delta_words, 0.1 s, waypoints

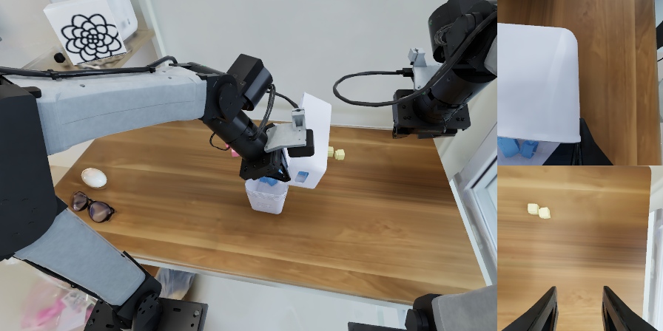R 271 353 399, 5 91 41, 99 0 -13, 40. L 41 409 356, 57 82 -3, -11 5 -99, 1. Camera 550, -5 73 69, 100 7 0

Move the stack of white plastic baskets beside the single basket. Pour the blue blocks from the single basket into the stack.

R right 1 tipaway 0 close 1 L left 6 down 2 near 8 tipnear 3 cw 2 tipright 10 close 1
